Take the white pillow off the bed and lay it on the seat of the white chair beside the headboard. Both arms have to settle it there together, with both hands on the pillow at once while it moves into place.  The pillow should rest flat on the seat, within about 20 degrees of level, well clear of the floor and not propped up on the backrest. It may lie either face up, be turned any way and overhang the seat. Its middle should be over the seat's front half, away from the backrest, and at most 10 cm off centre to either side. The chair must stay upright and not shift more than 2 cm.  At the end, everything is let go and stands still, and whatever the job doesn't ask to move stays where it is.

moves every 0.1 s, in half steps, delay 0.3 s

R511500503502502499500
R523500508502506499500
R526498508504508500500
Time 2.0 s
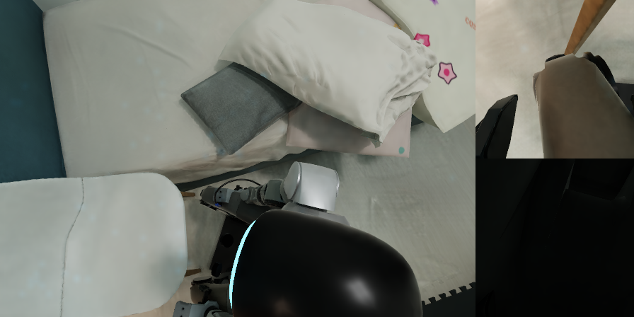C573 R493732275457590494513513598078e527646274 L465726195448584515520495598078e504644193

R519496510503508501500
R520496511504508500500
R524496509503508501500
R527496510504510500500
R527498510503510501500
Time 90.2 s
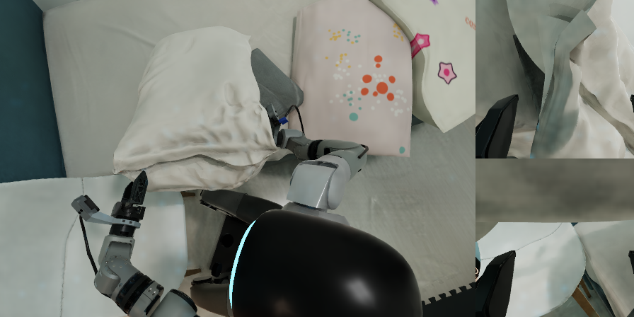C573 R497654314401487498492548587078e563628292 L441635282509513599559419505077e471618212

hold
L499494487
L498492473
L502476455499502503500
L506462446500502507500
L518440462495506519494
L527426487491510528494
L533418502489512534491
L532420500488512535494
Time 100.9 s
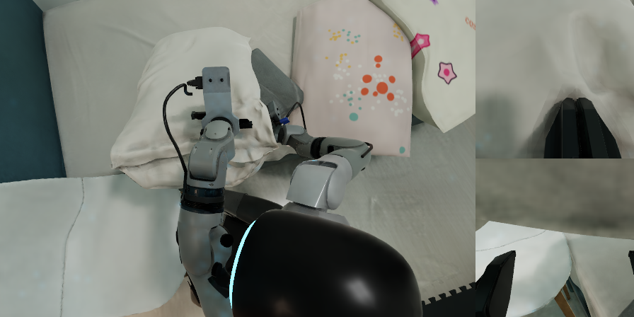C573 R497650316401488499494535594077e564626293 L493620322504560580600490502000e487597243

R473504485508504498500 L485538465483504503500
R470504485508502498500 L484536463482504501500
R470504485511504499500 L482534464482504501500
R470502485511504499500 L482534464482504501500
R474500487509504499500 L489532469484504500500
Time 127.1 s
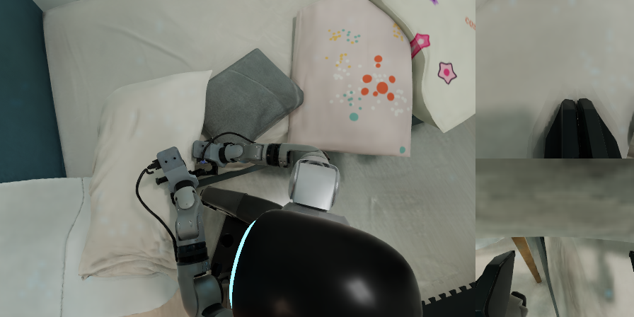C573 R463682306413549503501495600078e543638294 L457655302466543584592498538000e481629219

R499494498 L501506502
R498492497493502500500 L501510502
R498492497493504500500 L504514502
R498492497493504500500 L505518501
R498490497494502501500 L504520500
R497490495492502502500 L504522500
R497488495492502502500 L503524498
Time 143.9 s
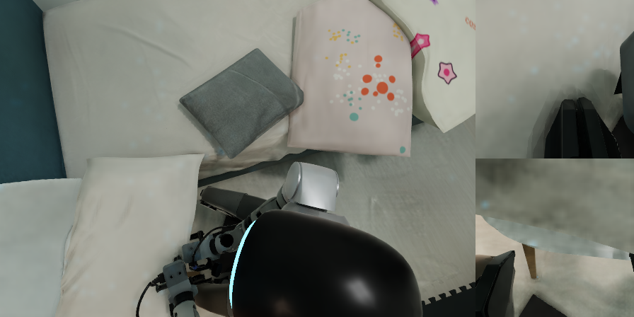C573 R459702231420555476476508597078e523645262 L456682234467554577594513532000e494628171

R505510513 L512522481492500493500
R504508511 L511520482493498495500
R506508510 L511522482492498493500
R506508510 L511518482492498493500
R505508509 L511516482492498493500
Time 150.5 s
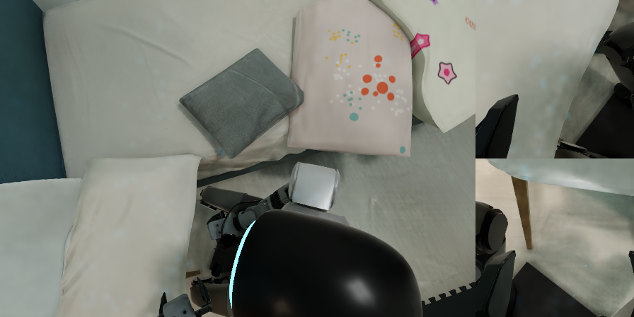C573 R478703245423555468467509594078e542645276 L466656219463559571592512538077e498595159

hold
hold
hold
hold
hold
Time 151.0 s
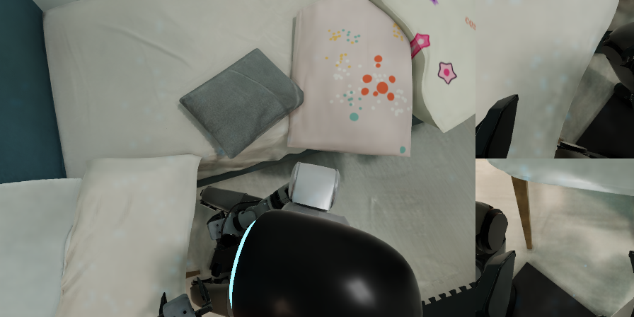C573 R478703245423555468467509594078e542645276 L466656219463559571592512538077e498595159

hold
hold
hold
hold
hold
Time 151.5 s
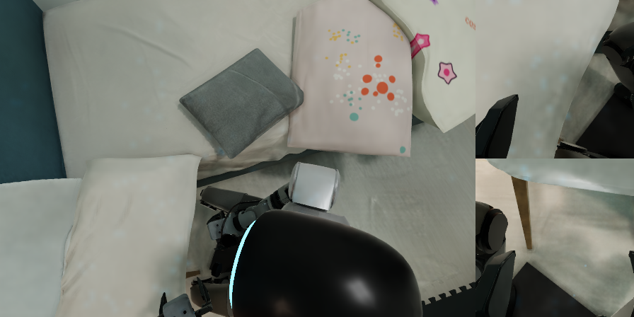C573 R478703245423555468467509594078e542645276 L466656219463559571592512538077e498595159

done
